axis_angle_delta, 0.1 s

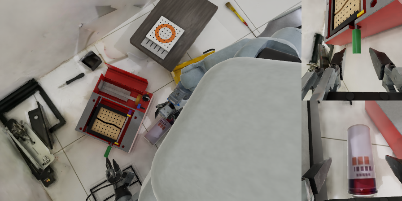R 127 -87 106, 2 62 -78, 97 -20 -13, 90. L 240 171 91, 74 -44 -51, -61 -11 -79, 39. Camera 113 39 1200, 11 -17 -98, -85 -53 0

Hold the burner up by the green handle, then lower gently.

right rotation: -0.80 0.54 -0.28 0.1; gripper: 9.0
left position: 0.9 -0.4 -0.6; rotation: 0.87 -0.14 -0.48 0.2; gripper: 4.0
